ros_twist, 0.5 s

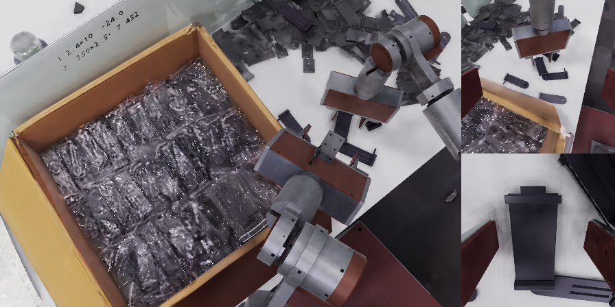R 492 -302 25, 0 0 -100, -85 -52 0, 61. L 434 -106 331, 22 -68 -71, -96 -29 -1, 84. Base. Camera 345 186 1102, 23 -20 -95, -65 -76 0

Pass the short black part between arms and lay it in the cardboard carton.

right_twist: {linear: {x: 0.016, y: -0.001, z: -0.025}, angular: {x: 0.00, y: 0.00, z: -0.01}}
right_gripper: {position: 0.053}
left_twist: {linear: {x: 0.000, y: 0.000, z: 0.000}, angular: {x: 0.00, y: 0.00, z: 0.00}}
left_gripper: {position: 0.084}
cmd_vel: {linear: {x: 0.000, y: 0.000}, angular: {z: 0.000}}
